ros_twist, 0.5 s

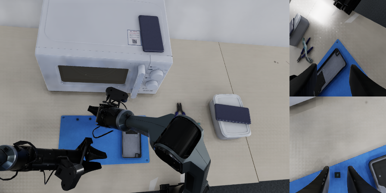R 303 -82 30, 34 -13 -93, -39 -92 -1, 22. L 122 -34 111, 0 -90 -44, -54 37 -76, 41. Camera -5 -10 867, 41 -22 -88, -8 -98 21

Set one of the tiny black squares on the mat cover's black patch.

right_twist: {linear: {x: 0.000, y: -0.001, z: -0.015}, angular: {x: 0.01, y: 0.00, z: 0.00}}
right_gripper: {position: 0.021}
left_twist: {linear: {x: 0.000, y: 0.000, z: 0.000}, angular: {x: 0.00, y: 0.00, z: 0.00}}
left_gripper: {position: 0.042}
